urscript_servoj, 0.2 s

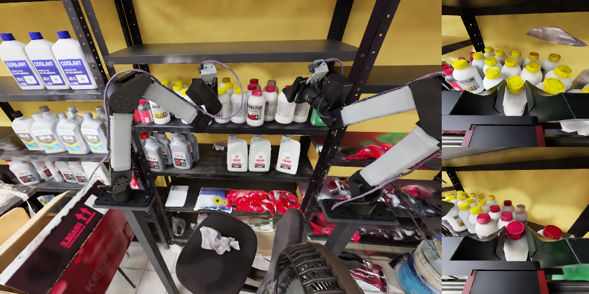R joints 26 73 34 52 -2 1, 373 -213 168, 86 46 22, 47 -88 0, 48. L joints -55 108 63 80 -75 34, 376 154 157, 92 37 15, 37 -93 -1, 47. Camera -416 -8 443, 80 9 -59, 9 -100 -3
servoj([0.4478, 1.2768, 0.5927, 0.9063, -0.0380, 0.0113]) # right
rq_move(116) # right
servoj([-0.9671, 1.8890, 1.1020, 1.3877, -1.3048, 0.5986]) # left
rq_move(118) # left

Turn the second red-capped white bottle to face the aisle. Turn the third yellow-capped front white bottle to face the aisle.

servoj([0.4559, 1.2285, 0.6257, 0.9594, -0.0098, 0.0031]) # right
rq_move(159) # right
servoj([-0.9664, 1.8252, 1.1184, 1.3593, -1.2414, 0.5607]) # left
rq_move(157) # left
